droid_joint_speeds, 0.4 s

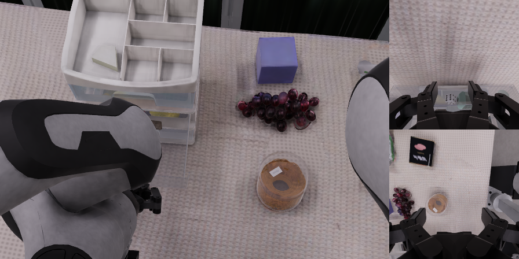R joints 1 -40 0 -152 1 113 46, 336 -241 311, 1 1 -100, -100 1 -1, 85. L joints 7 -5 -27 -161 130 166 -17, 351 110 88, 58 2 -82, -3 100 0, 46. Camera 96 -33 826, 45 5 -89, 11 -99 0

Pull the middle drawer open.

[0.00, 0.00, 0.00, 0.00, 0.00, 0.00, 0.00, 0.00, -0.01, -0.22, -0.02, -0.10, -0.13, 0.12, 0.07, 0.46]
